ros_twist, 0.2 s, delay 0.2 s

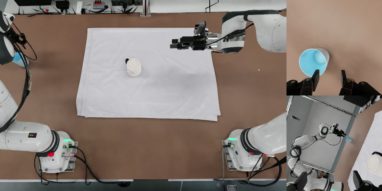R 473 -116 296, 0 100 -5, 37 -5 -93, 89. L 576 811 136, -5 12 -99, 54 -83 -13, 46. Camera -98 23 1035, 36 1 -93, -1 -100 -1

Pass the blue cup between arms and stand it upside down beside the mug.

right_twist: {linear: {x: 0.000, y: 0.000, z: 0.000}, angular: {x: 0.00, y: 0.00, z: 0.00}}
right_gripper: {position: 0.089}
left_twist: {linear: {x: -0.001, y: -0.004, z: -0.002}, angular: {x: -0.01, y: -0.02, z: 0.01}}
left_gripper: {position: 0.046}
